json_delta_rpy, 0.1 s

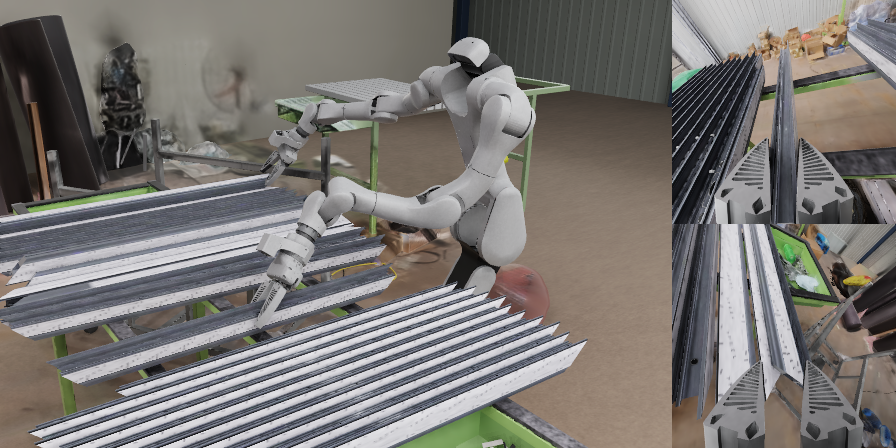R 361 -902 191, 51 -36 -78, -1 -91 42, 72. L 685 200 153, 65 34 -68, 25 -94 -24, 52. Camera 1019 1682 955, -33 -88 -34, -94 35 0

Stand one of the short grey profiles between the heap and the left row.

{"right": {"position": {"x": 1.5, "y": -1.5, "z": -3.5}, "grip": 0.61}, "left": {"position": {"x": 0.5, "y": -0.3, "z": -3.7}, "grip": 0.10}}
